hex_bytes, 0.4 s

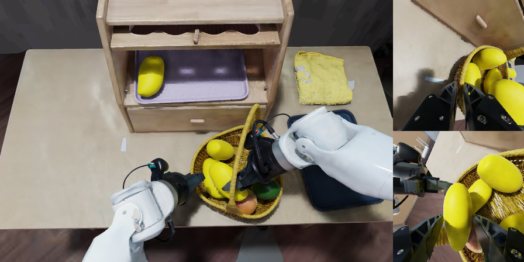R 96 748 190, -66 72 -20, 51 63 58, 51. L 1 792 210, 41 79 45, 79 -56 24, 11. Camera 870, 1 91 41, 100 -1 0

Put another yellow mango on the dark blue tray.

7BF83A7387277F674C8F2800800800800800800FFF
